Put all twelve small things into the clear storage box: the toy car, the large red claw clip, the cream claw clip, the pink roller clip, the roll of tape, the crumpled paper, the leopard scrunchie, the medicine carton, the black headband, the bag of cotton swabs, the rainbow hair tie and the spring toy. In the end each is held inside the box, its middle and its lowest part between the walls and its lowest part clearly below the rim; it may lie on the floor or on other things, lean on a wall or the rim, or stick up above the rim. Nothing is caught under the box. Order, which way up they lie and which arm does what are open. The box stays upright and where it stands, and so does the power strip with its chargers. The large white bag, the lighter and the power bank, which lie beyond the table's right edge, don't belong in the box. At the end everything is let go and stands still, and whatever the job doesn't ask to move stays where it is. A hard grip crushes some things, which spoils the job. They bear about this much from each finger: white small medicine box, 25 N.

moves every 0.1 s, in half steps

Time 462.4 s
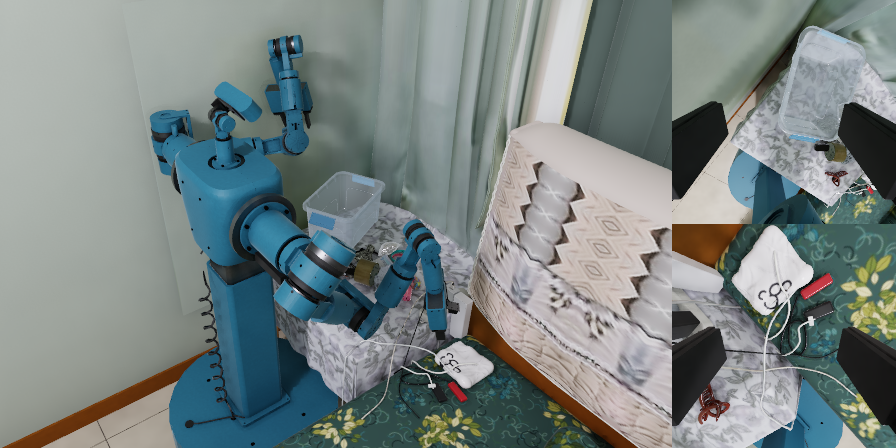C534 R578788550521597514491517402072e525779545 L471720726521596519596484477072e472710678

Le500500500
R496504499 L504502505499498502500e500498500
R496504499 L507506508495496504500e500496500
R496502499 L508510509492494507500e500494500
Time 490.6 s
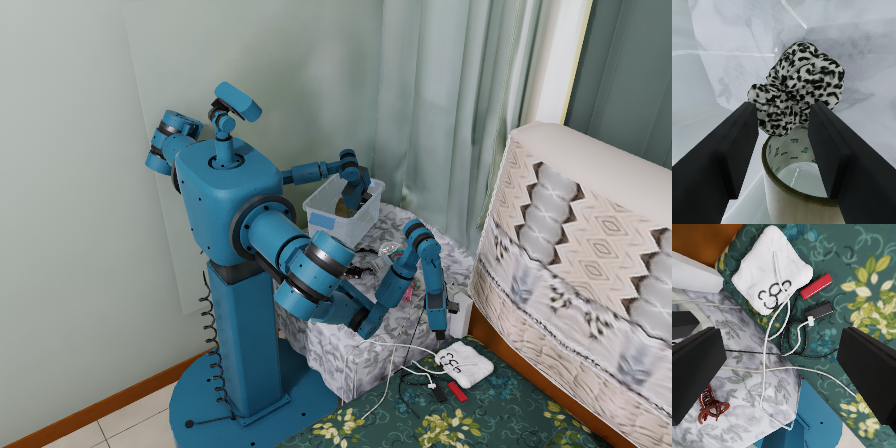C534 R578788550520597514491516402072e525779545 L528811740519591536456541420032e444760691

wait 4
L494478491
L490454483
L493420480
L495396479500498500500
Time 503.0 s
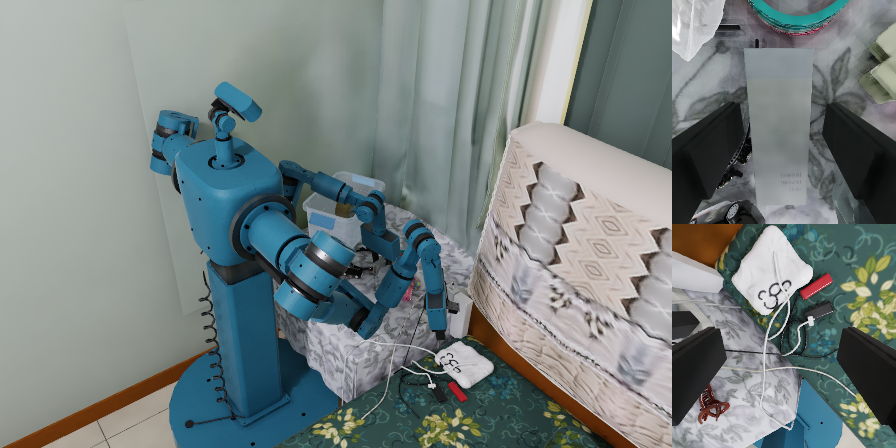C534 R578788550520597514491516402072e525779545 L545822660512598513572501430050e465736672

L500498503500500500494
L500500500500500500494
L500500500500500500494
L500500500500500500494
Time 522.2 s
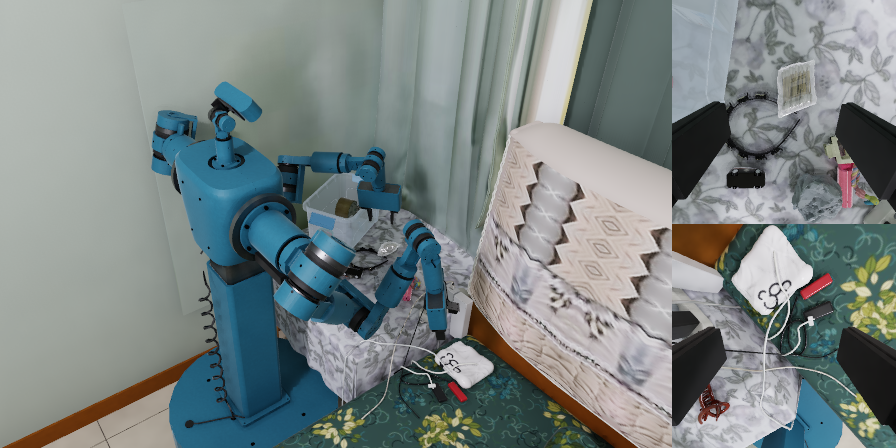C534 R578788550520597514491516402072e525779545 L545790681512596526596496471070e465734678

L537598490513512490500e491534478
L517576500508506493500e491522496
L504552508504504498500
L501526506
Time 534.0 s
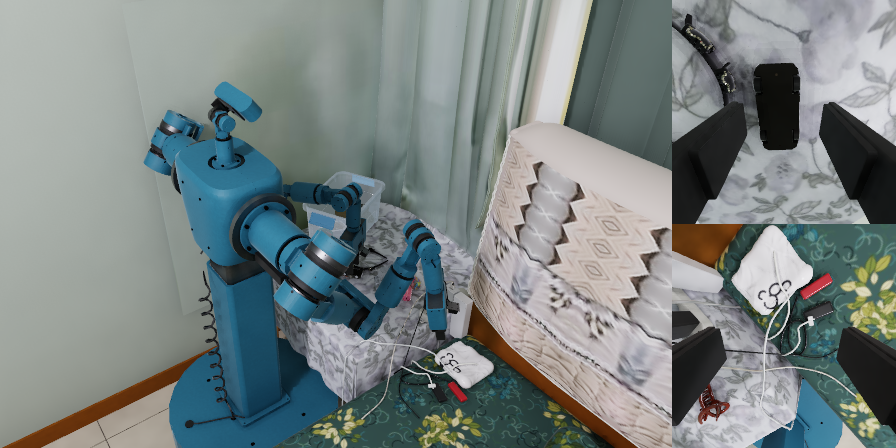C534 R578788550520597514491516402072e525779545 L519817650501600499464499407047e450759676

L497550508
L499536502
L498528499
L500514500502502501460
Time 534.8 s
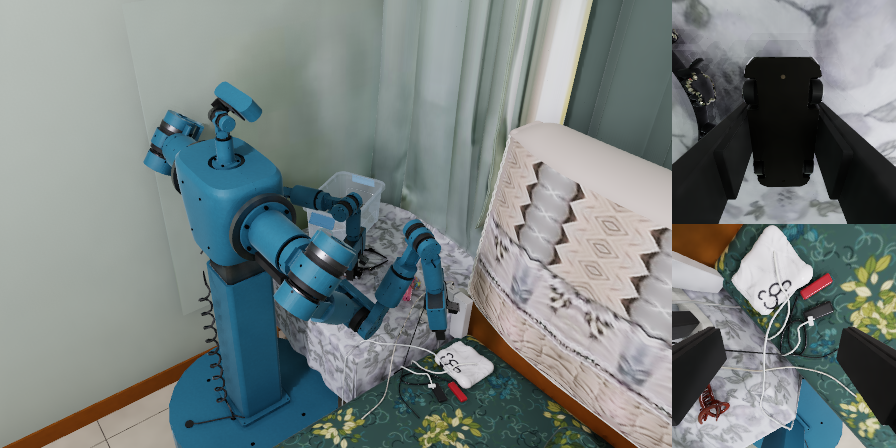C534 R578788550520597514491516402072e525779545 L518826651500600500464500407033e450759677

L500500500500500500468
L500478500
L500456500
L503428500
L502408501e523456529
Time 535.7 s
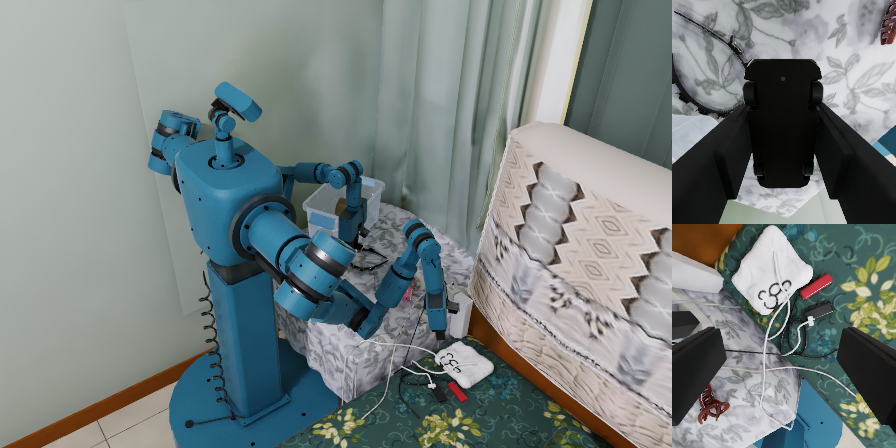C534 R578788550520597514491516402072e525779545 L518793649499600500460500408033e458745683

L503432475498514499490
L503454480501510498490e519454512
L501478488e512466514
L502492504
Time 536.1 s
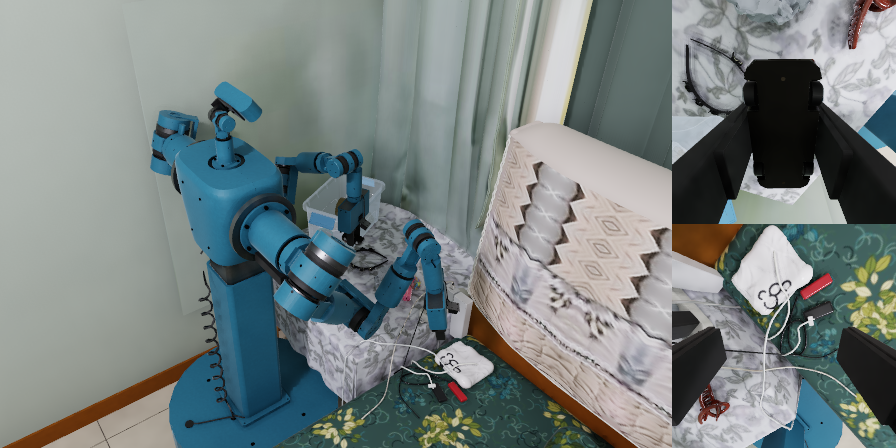C534 R578788550520597514491516402072e525779545 L518784645500600500454501411033e462737683

hold
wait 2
L504498505498502499490e499502502
L516486519496504495490e496504505
L529470539496504489490e495508506
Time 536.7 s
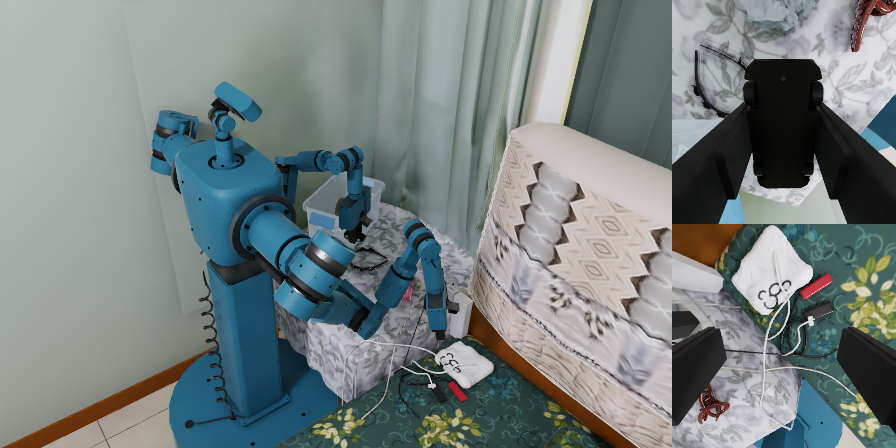C534 R578788550520597514491516402072e525779545 L520783647502600499453501412033e461738684

L536460559495504486490e491514508
L536456579495504484490e489518512
L532458598495502484490e485522514
L521464613495500484490e483526512
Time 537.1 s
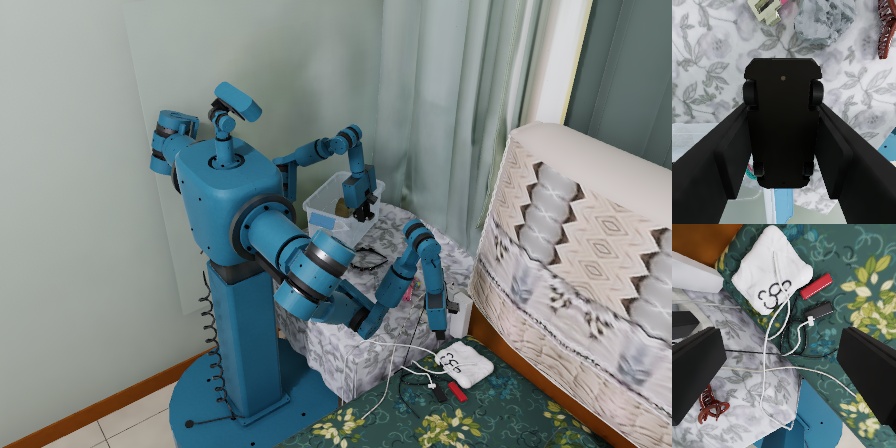C534 R578788550520597514491516402072e525779545 L528773667515599496450504414033e459742686

L507474622495498486490e482528511
L489488626494498491490e483528510
L475504621494496495490e484528508
L463516610494496498490e484526505
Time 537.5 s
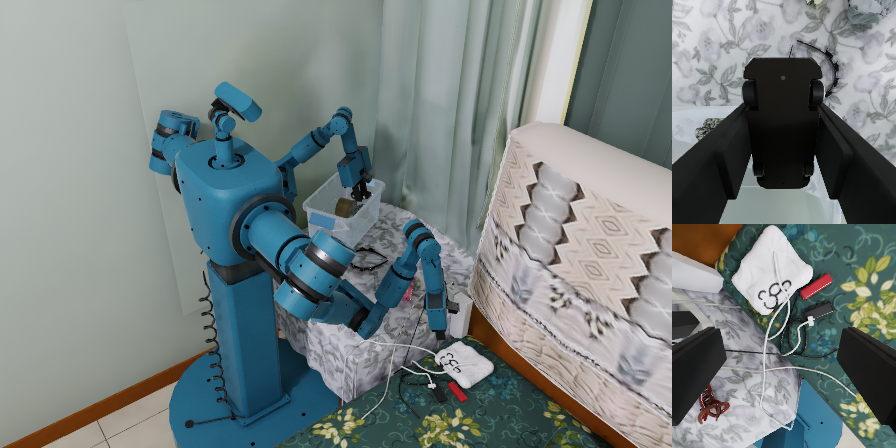C534 R578788550520597514491516402072e525779545 L526771691521597494451505413033e455747688

L458522593494496501490e486524502
L458526573493496502490e489518502
L465522551493498502490e492514501
L479514529e494508501
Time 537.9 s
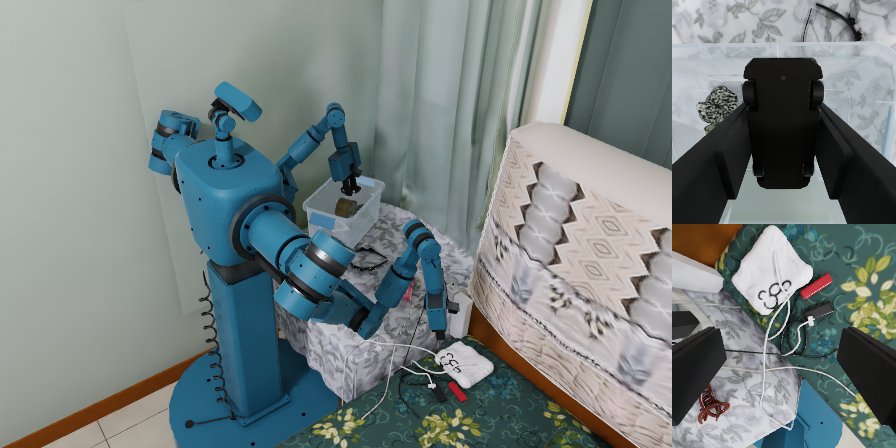C534 R578788550520597514491516402072e525779545 L517776708520597490452501412033e453751689

L493506510e497504500
hold
hold
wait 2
L500522500
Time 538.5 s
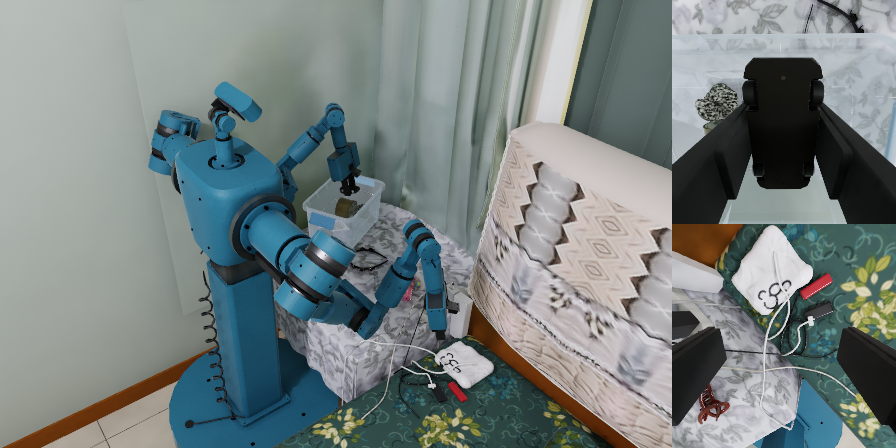C534 R578788550520597514491516402072e525779545 L517777708520597489452500412033e452753689

L500544500
L498574499
L498594499e456546505
L496604499e451546509
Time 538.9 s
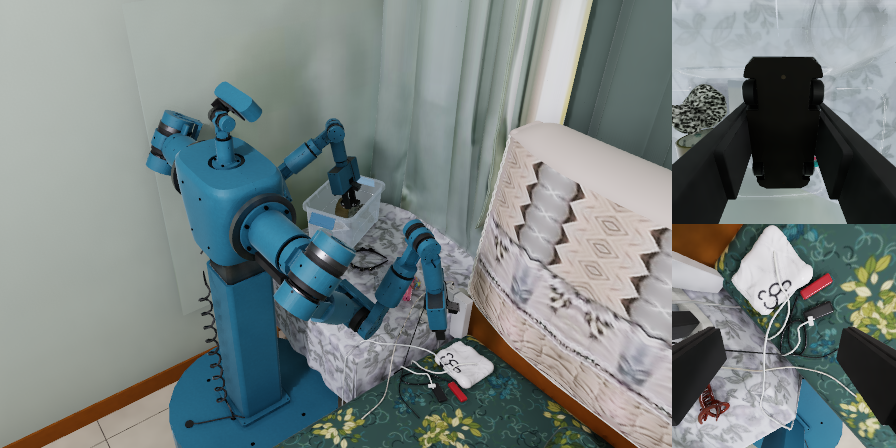C534 R578788550520597514491516402072e525779545 L517793708521597489452501412033e446760688

L493606502
L493602500
L494598498
L496578499
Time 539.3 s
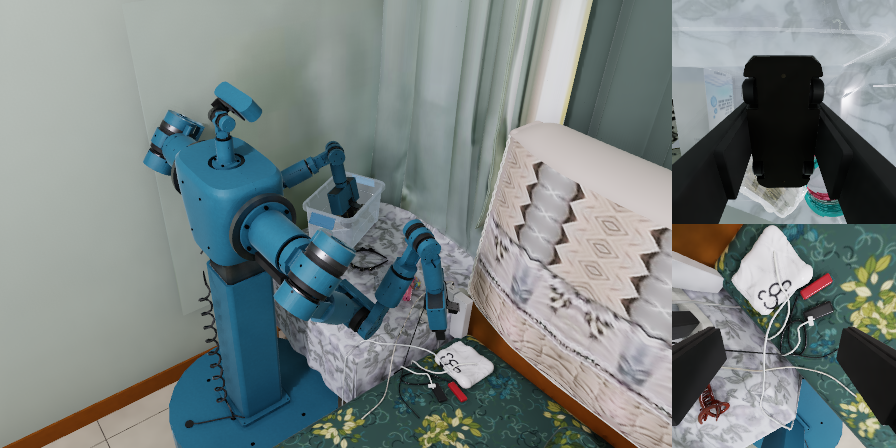C534 R578788550520597514491516402072e525779545 L517812708521597489452500412033e439767686

L496558499e477512511
L498542499e481508516
L496534502
L497518500502500501517
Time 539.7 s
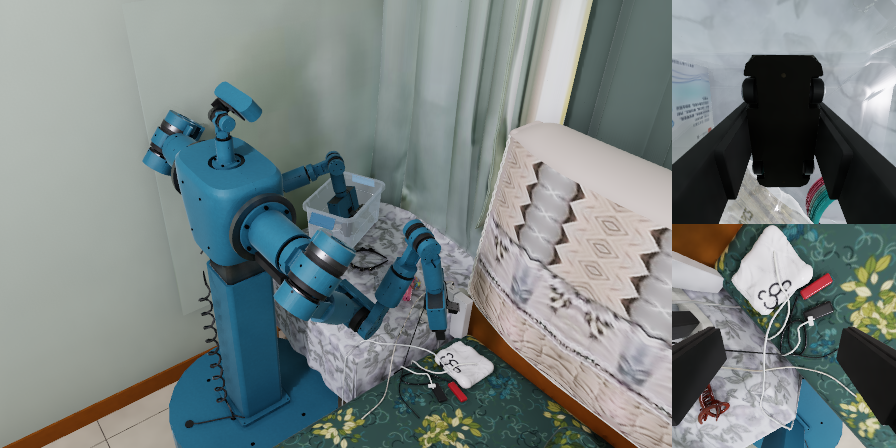C534 R578788550520597514491516402072e525779545 L516822708520597489452500412035e436770688

L497504500502500501517
L500500500500500500513
hold
hold
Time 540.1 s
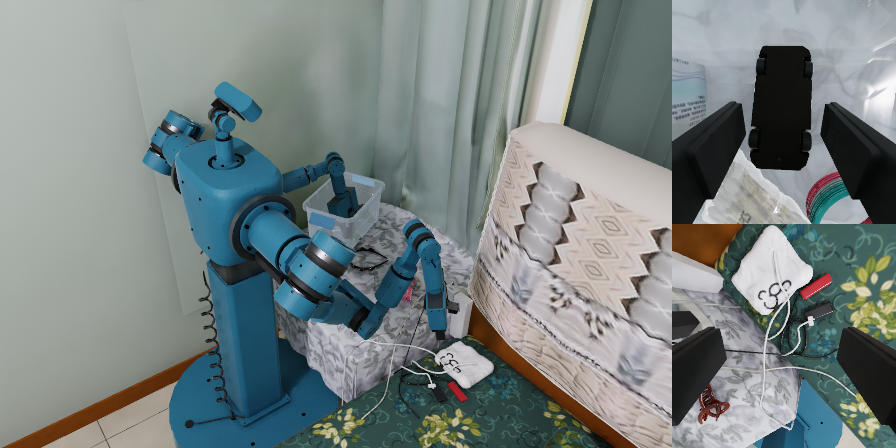C534 R578788550520597514491516402072e525779545 L516822708520598490452501412049e436770688

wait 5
L496476502
L491454506
L494422505
L495398504
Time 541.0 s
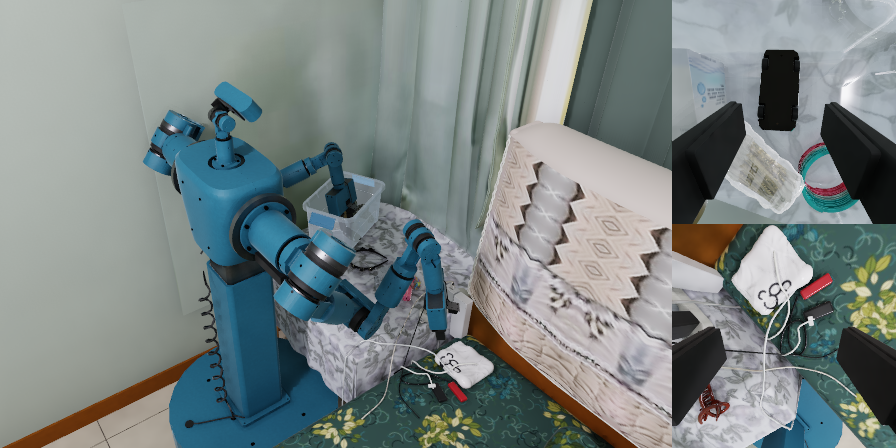C534 R578788550520597514491516402072e525779545 L514811709519598490452500412049e437767689

L501386488
L505382474500498497500e531460518
L507396443e530468503
L506410425500498497500
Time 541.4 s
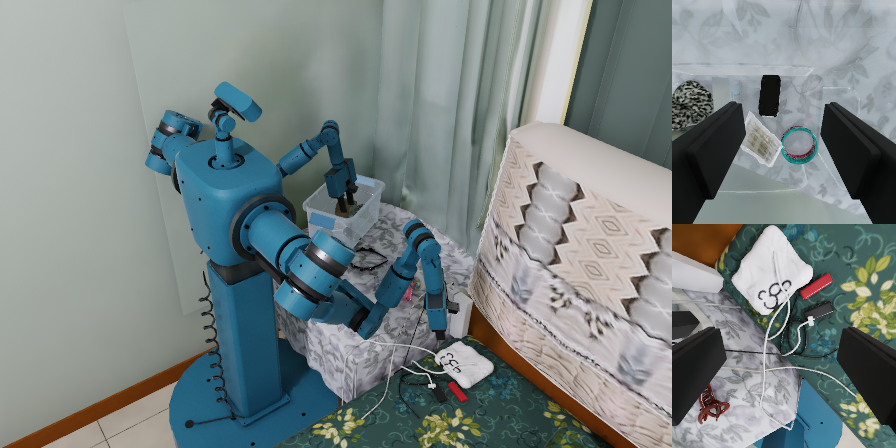C534 R578788550520597514491516402072e525779545 L514788701520597490454500411049e444761690

L509434400498496496506
L512454387498496496506
L508478379500498497505e514506451
L507490376500498497500e505510456
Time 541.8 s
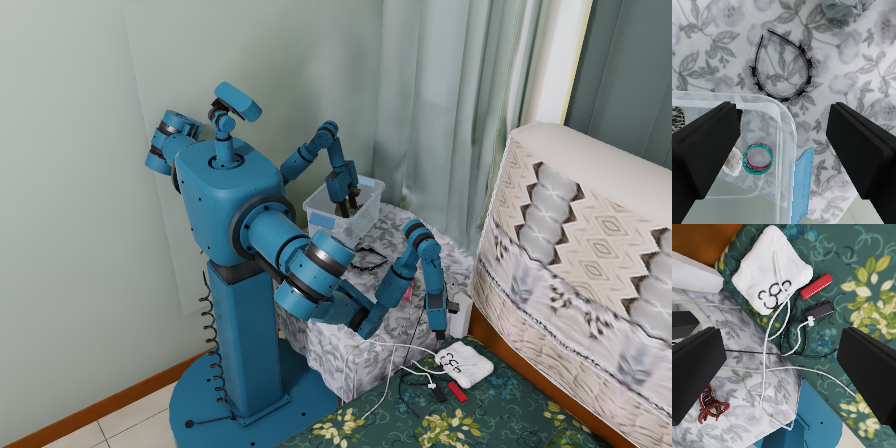C534 R578788550520597514491516402072e525779545 L516779679523597489457500410056e449760680

L505498379500496497500
L506500375498496496500
L506500375498498496506e505508444
L506500375498498496506e505496476
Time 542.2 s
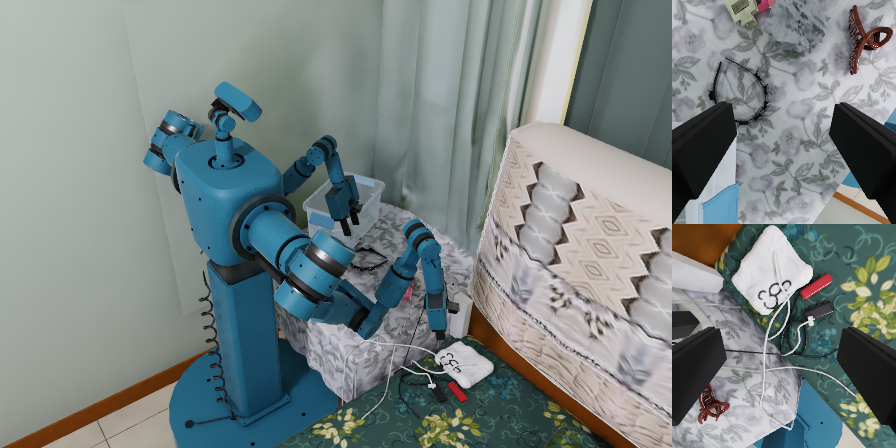C534 R578788550520597514491516402072e525779545 L518778653526596489460500408061e450762667

L506502378500496497506
L505504379500496497500
L507516380500498497500e516478502
L509528384501498496500e520472507
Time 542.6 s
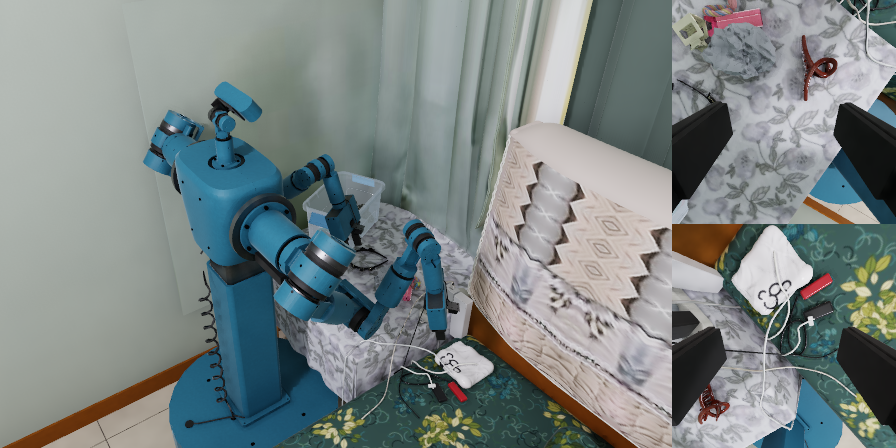C534 R578788550520597514491516402072e525779545 L519781623529595488464499407066e453759665

L513548398501496496505
L515568406500496497505
L514582431500496497500e499500494
L514588458501496498500e493508500
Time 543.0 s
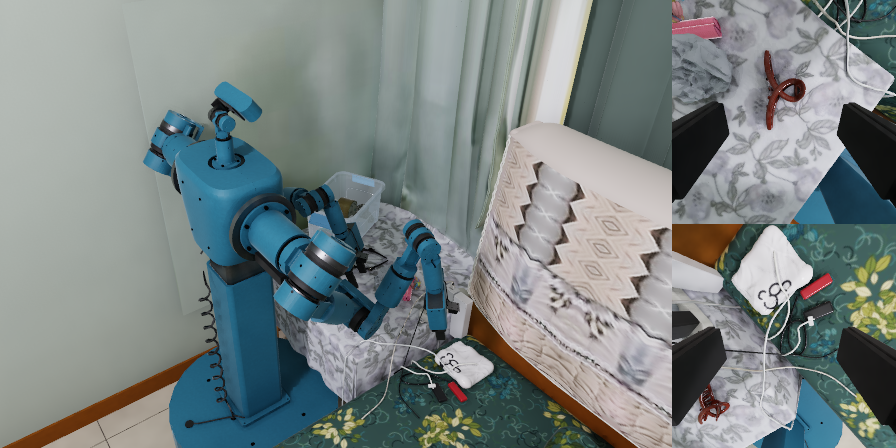C534 R578788550520597514491516402072e525779545 L523795606532594489467500406071e454758663

L509570482
L506550492
L504526498
L500508500e503494512
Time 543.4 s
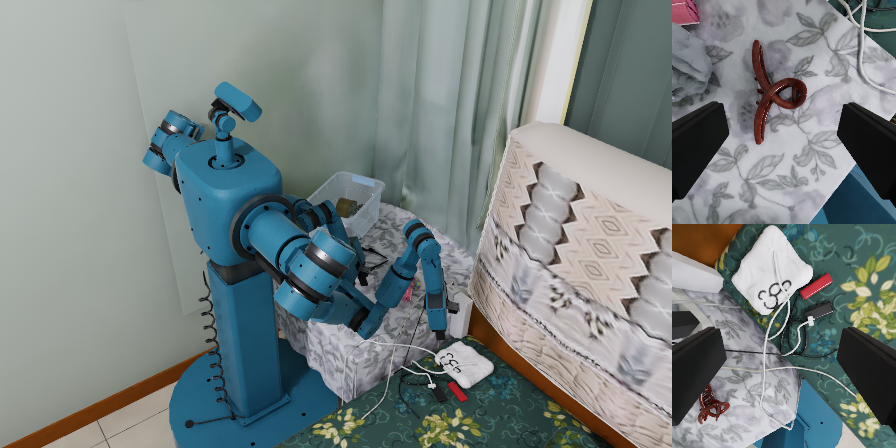C534 R578788550520597514491516402072e525779545 L524804604532594489468500405071e452760662

Le506492512
hold
hold
hold
L506518502498498499500
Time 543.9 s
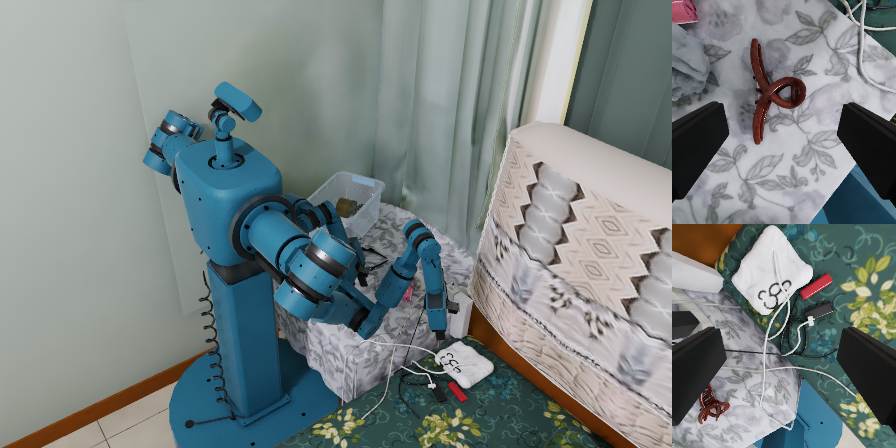C534 R578788550520597514491516402072e525779545 L525805604532594489468500405071e452759663

L513536502
L517556500500498500500
L521566498e502498501
L517558498e506492505
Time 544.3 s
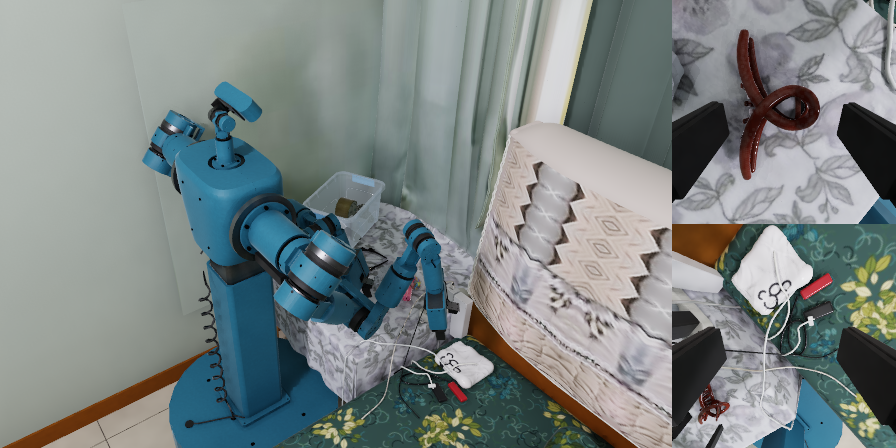C534 R578788550520597514491516402072e525779545 L528817603533594488469499405071e451761663

L514546501
L511534498
L508526499
L504512498500498500460
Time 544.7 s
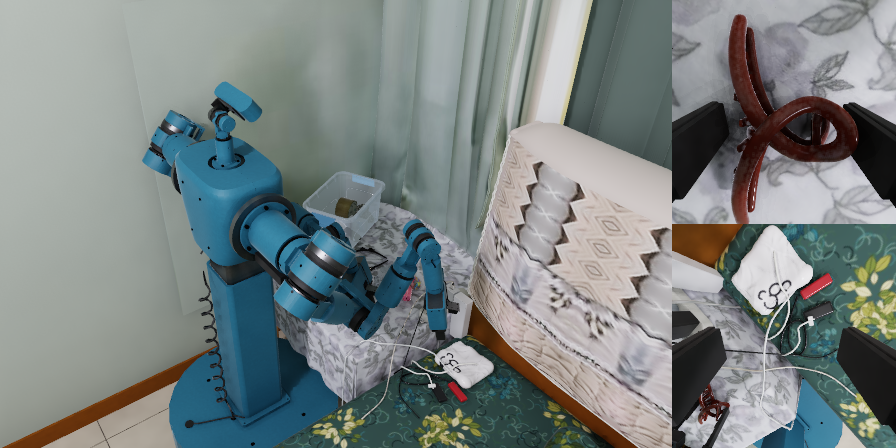C534 R578788550520597514491516402072e525779545 L531823603533594489470500405071e451761663

L500504500500498500460e508490506
L500500500500500500460e508490509
L499500502503500500460
L500500500500500500460
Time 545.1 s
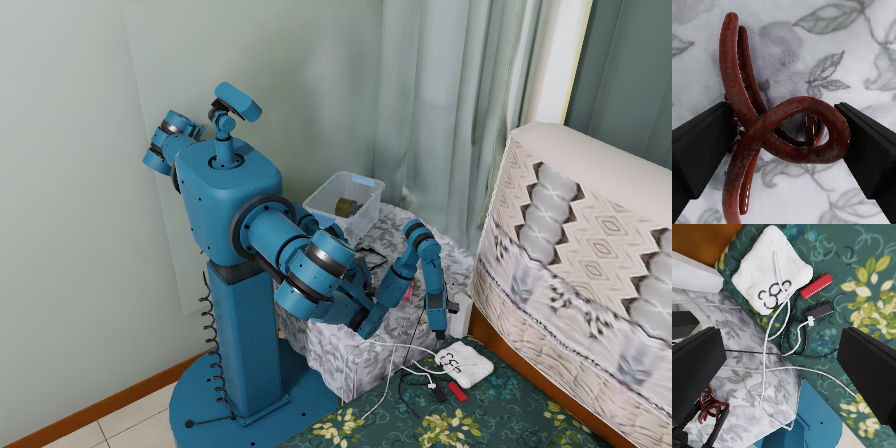C534 R578788550520597514491516402072e525779545 L531823603533594489470500405060e452759663

L500480500
L500458500
L500428500
L502406501e535450521
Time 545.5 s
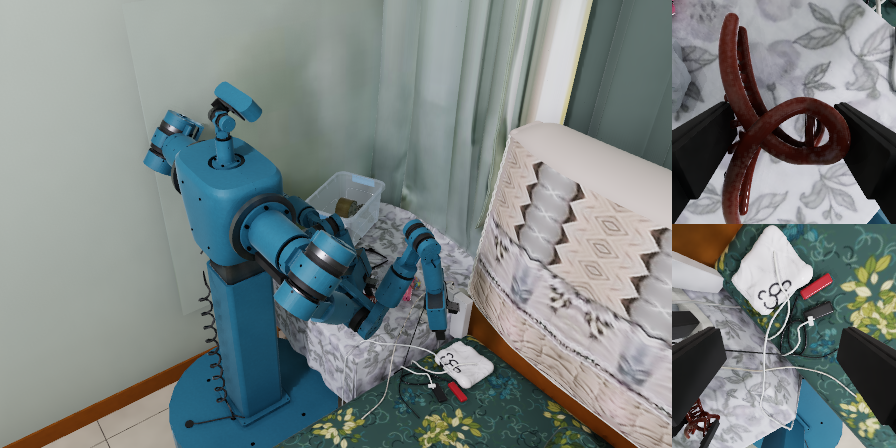C534 R578788550520597514491516402072e525779545 L530813603532594489470499405060e455756666

L500400517501506498490e533444539
L496400539501510498490
L492424561501514498490
L490444574501518498490
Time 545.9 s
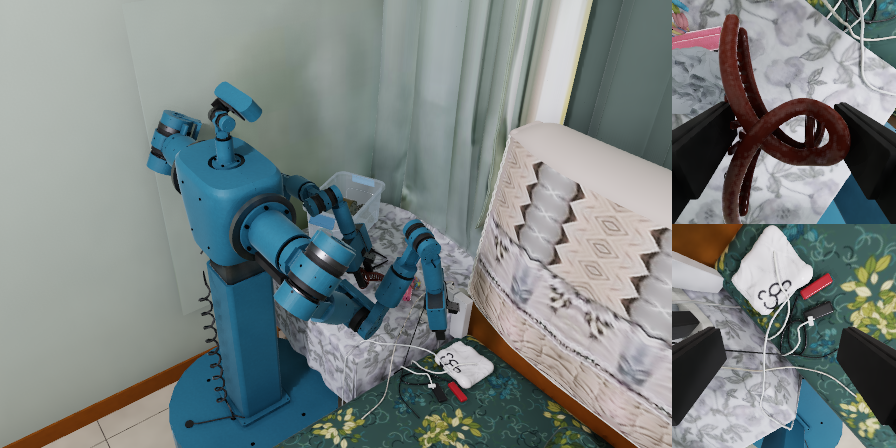C534 R578788550520597514491516402072e525779545 L528795612532594487461500408060e459747676

L491466563500514500490e495470574
L494478545500508500490e494472558
L497490525
L500498507
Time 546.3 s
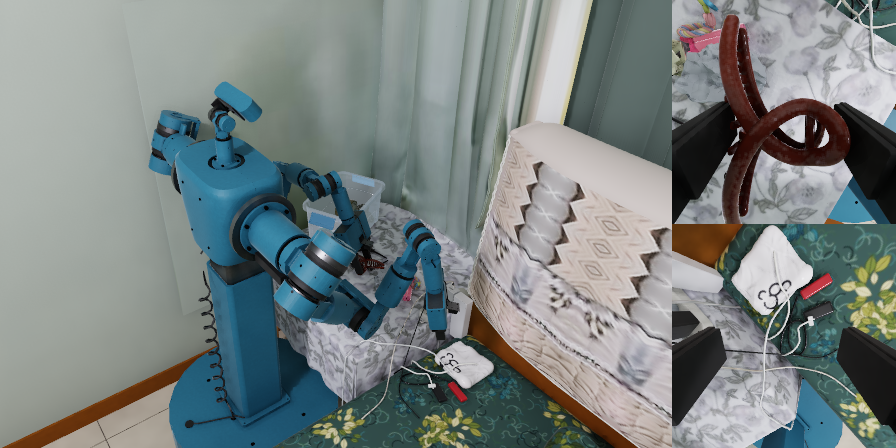C534 R578788550520597514491516402072e525779545 L527791620531594485456500410060e458743685

hold
hold
L504496505501502498490e498500503
L514482518502502494490e498502503
L527466535504502491490e496504505
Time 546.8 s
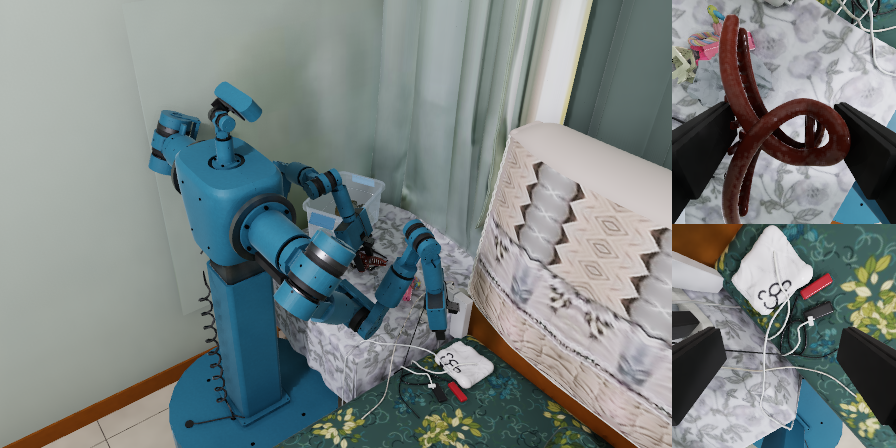C534 R578788550520597514491516402072e525779545 L529788623533593486455503411060e458743686

L538454553507504488490e495506504
L544444572508502486490e494510505
L542438591511500486490e492510504
L539434609512500487490e492512504
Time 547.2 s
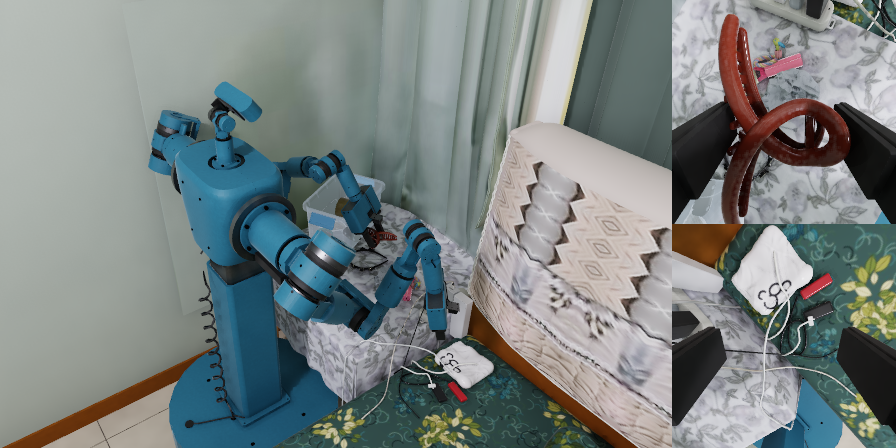C534 R578788550520597514491516402072e525779545 L537777637542590492454513412060e457744687

L529436626514498488490e491514506
L516446639516496492490e489516504
L500458647514496498490e490518503
L481470650512494501490e488518503
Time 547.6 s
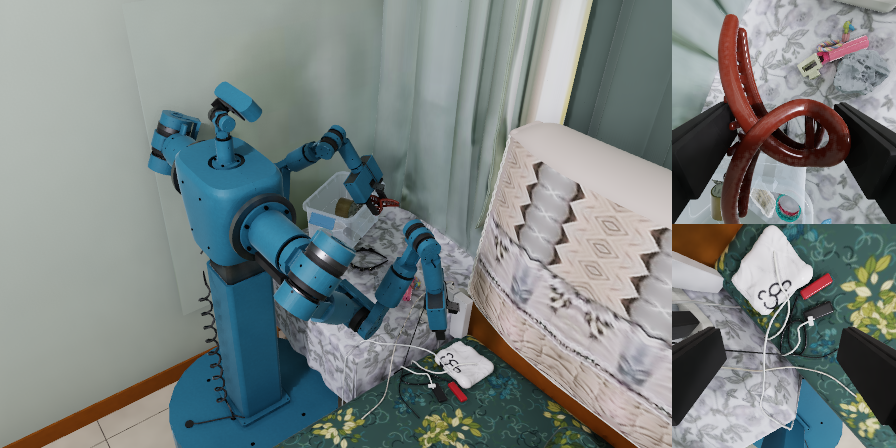C534 R578788550520597514491516402072e525779545 L541765668547588503456527414060e454748688

L463484647510492507490e488520503
L449500639506492512490e490518500
L436514627504494515490e488520499
L429526609500496517490e490520497
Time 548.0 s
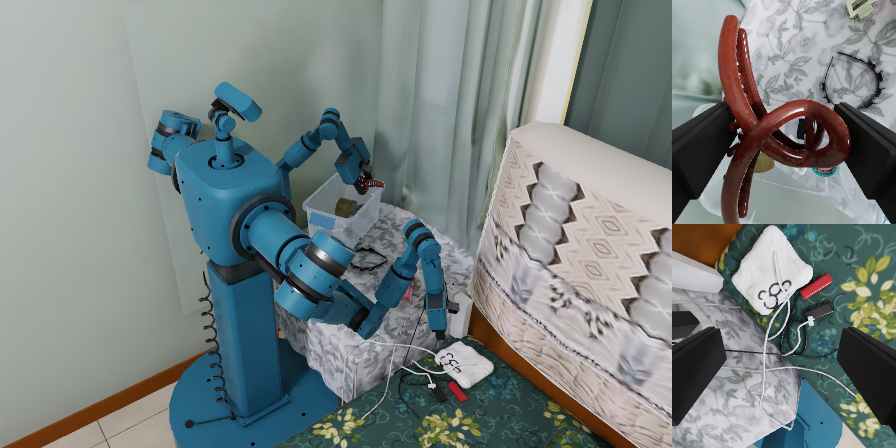C534 R578788550520597514491516402072e525779545 L528765701537592511457528414060e452752688

L426532590497496518490e490518497
L425534571497496518490e490518497
L432534554495498516490e492514497
L444530538492500514490e495512496
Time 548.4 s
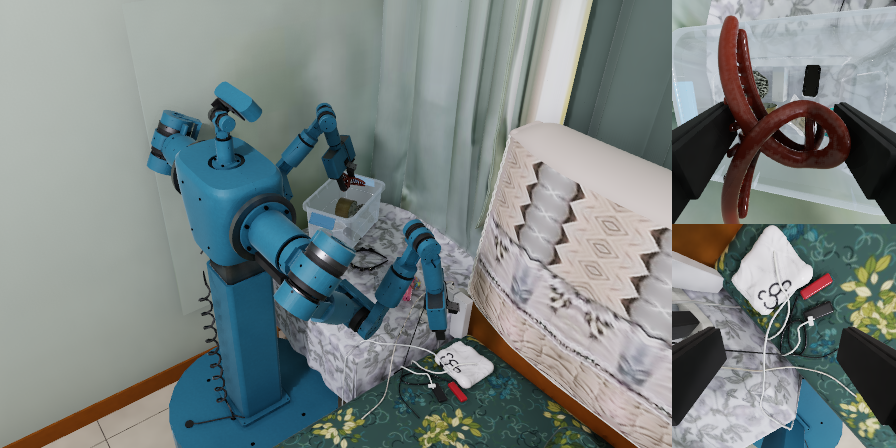C534 R578788550520597514491516402072e525779545 L513772715525596509455520413060e450755688

L458524523493500510490e497508498
L476514512496500505490e497506498
L492506504e498502499
hold
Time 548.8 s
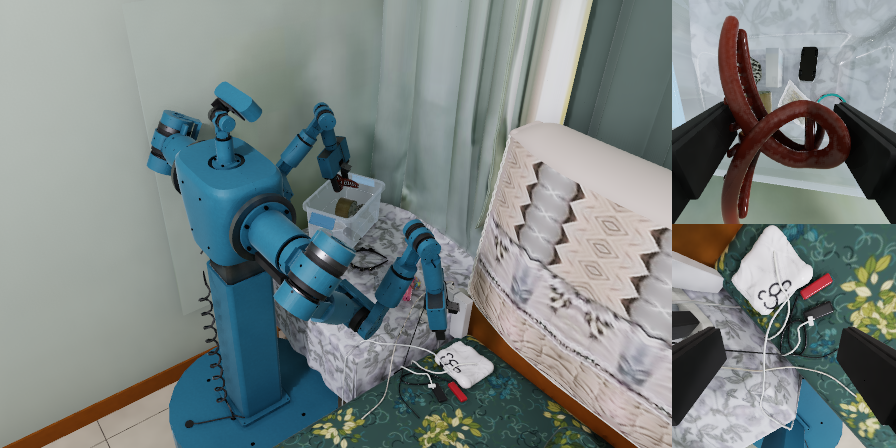C534 R578788550520597514491516402072e525779545 L508774718522597507454516413060e449757687

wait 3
L500520500
L500540500
L497566500
L496584499e454544505
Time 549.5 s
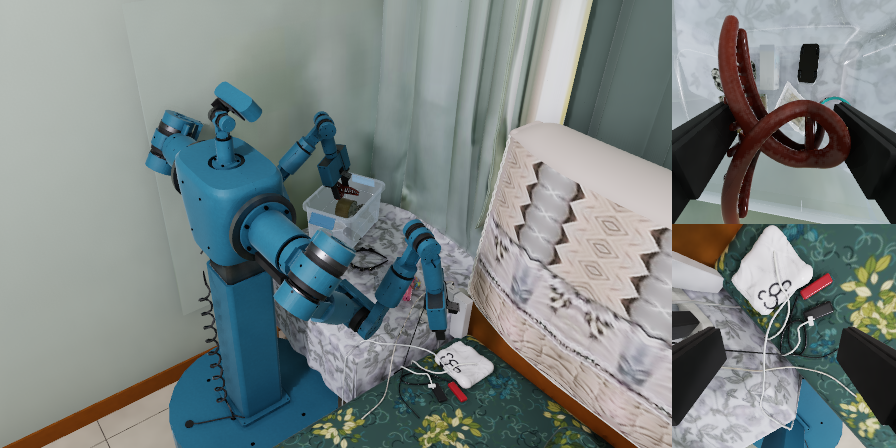C534 R578788550520597514491516402072e525779545 L509785717522597506454516413060e445762685

L496594499e447546508
L493596502
L496590499
L496586499
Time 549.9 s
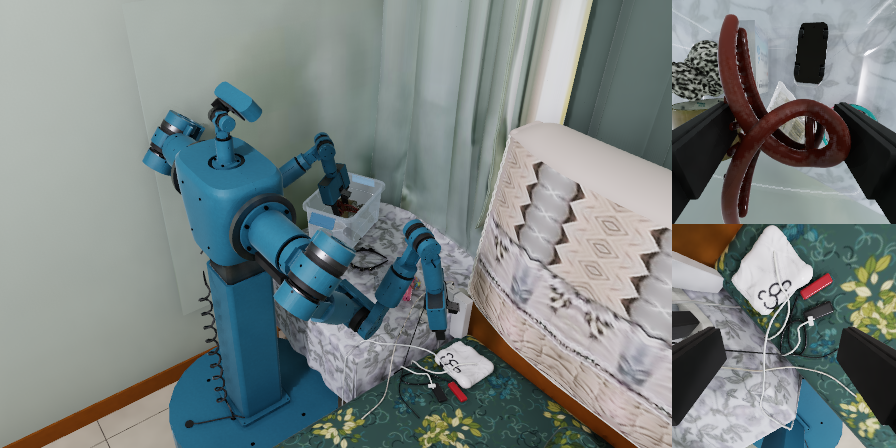C534 R578788550520597514491516402072e525779545 L509804718522597506454516413060e436771685

L496566499e465522507
L496548499e472514514
L496536502
L497530500
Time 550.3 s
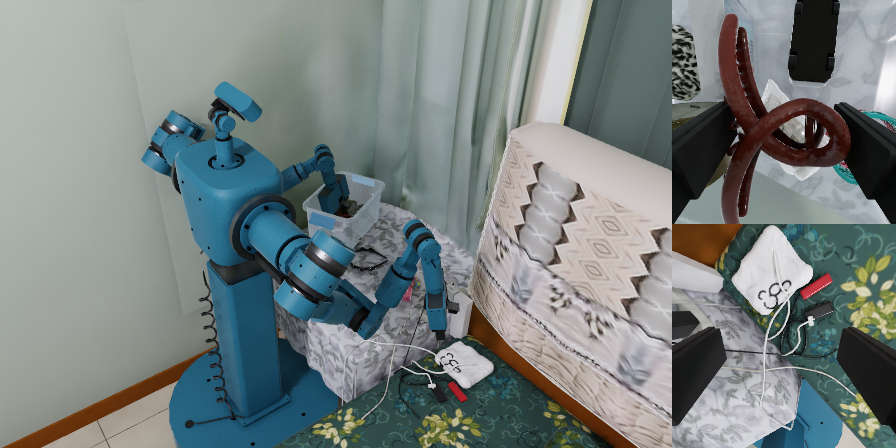C534 R578788550520597514491516402072e525779545 L508813718522597506454516413060e431774686

L500516500500498500514
L498506499500498500513
L500500500500500500509
hold
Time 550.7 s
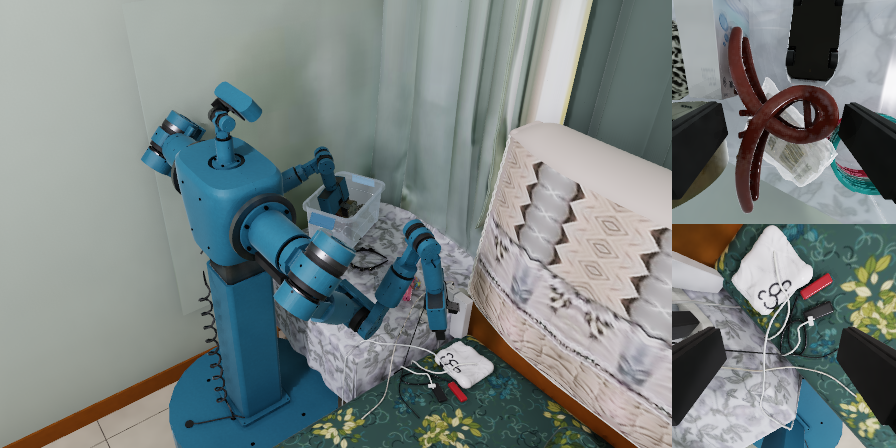C534 R578788550520597514491516402072e525779545 L508815718522597507454516412073e430775685

hold
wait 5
L494478498
L490456497
L492424497
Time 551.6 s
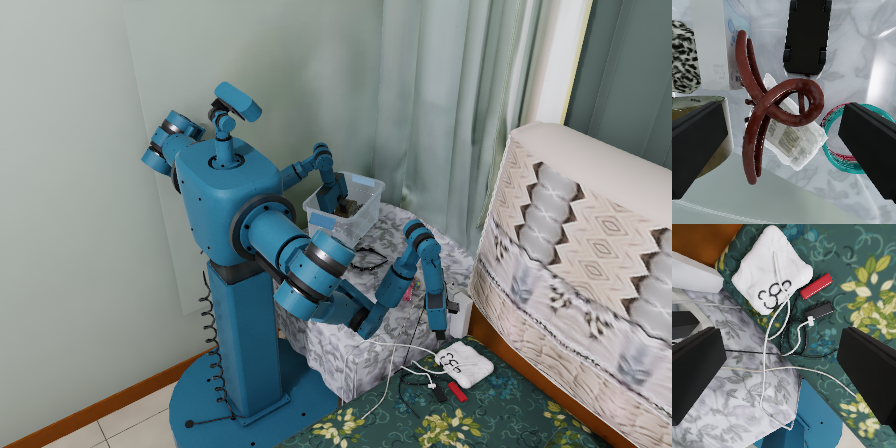C534 R578788550520597514491516402072e525779545 L506809717521598507454516413073e432773686

L494402498
L507388488e540454530
L515384476501502498500e547446527
L527406447504506498495
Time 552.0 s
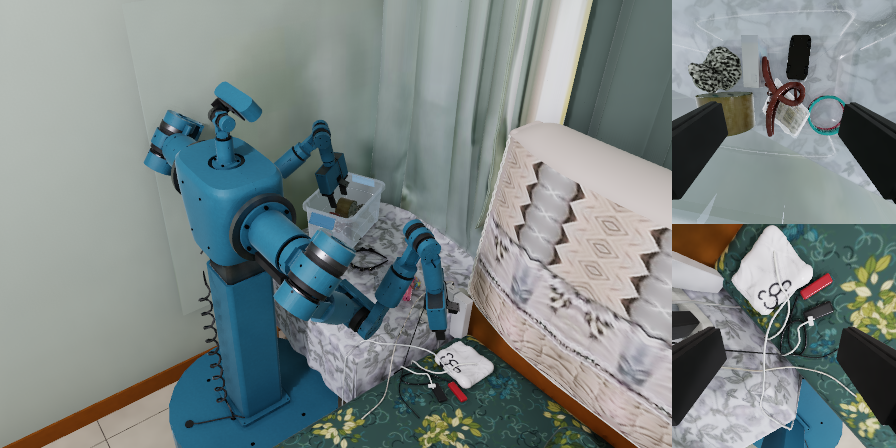C534 R578788550520597514491516402072e525779545 L507786713521597507454516413072e440765690

L538428419502508497495
L545462399501510496494
L548484391502510494495e524490461
L546496387502510497493e518492466
